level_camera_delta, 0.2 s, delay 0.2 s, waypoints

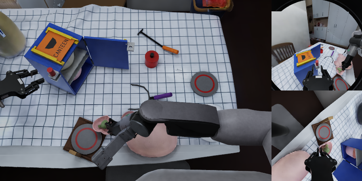R -87 781 153, -43 90 6, -68 -37 63, 4. L -300 604 284, 72 37 59, 63 0 -78, 32. Camera 856, 0 93 37, 100 0 0

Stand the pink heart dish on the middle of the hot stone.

R456508481501492501496 L501500499500500500502
